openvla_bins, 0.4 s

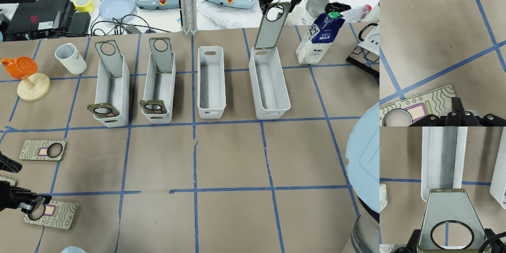R 263 -351 626, 0 29 96, -100 9 -2, 78. L -390 198 558, 29 36 89, 89 23 -38, 0. Camera 693, -5 -41 -91

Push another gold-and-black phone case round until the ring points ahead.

128 128 128 128 128 128 112 74 172 133 114 88 100 0
